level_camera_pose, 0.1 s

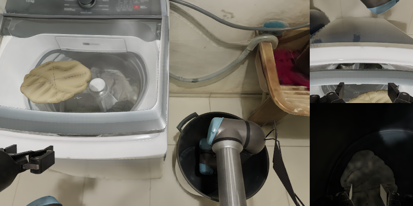R 369 1520 257, 25 96 -12, -53 3 -85, 54. L -277 499 106, 0 88 48, -100 -1 3, 78. Camera 1575, 0 91 41, 100 0 0
R592880314525596488447503415054 L431625277500588548400499503078

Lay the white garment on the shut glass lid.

R592881314525596487447502415054 L431625277500588548400499503079
